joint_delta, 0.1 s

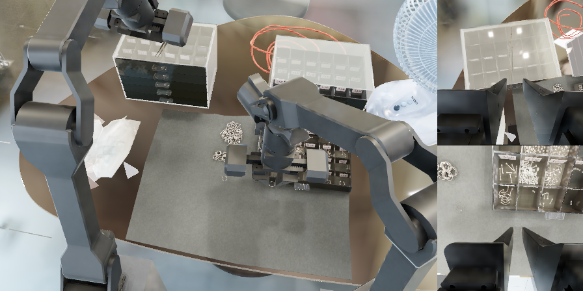R joints 37 101 70 -61 1 33, 247 -50 50, -1 -3 -100, 6 -100 3, 11. L joints 1 109 111 -66 5 9, 453 229 208, 44 -7 -89, -15 -99 0, 23. Camera -119 -1 702, 55 9 -83, 16 -99 0

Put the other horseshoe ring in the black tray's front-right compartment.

R397427419511498404496 L500500500500500500501
